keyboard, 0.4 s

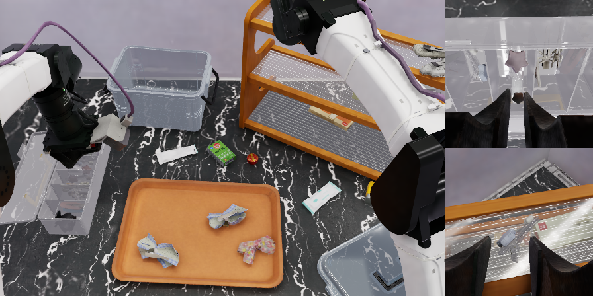R 214 428 651, 65 29 70, 73 0 -68, 36. L -304 666 535, 14 99 -4, -2 -3 -100, 11. Camera 734, 0 76 65, 100 0 0

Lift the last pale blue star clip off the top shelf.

R> x7 L> z15
